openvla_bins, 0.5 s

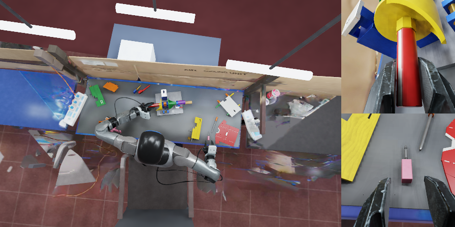R 252 188 1234, 4 -79 62, 100 5 0, 32. L -115 -55 1221, 83 -39 41, 8 80 60, 19. Camera 1270, 0 -15 -99

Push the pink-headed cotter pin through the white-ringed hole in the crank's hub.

129 128 128 128 128 129 98 128 128 128 128 128 128 0
